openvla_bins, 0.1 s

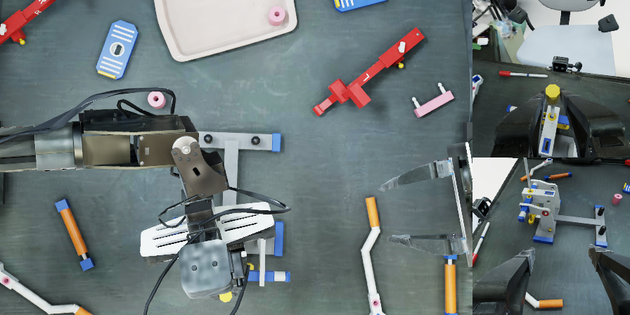R 205 73 687, -91 17 37, -16 -99 4, 58. L -15 162 646, 18 85 50, -98 22 -2, 14. Camera 871, 2 -3 -100

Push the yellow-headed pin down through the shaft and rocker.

128 128 128 128 128 128 255 129 127 126 128 128 127 0
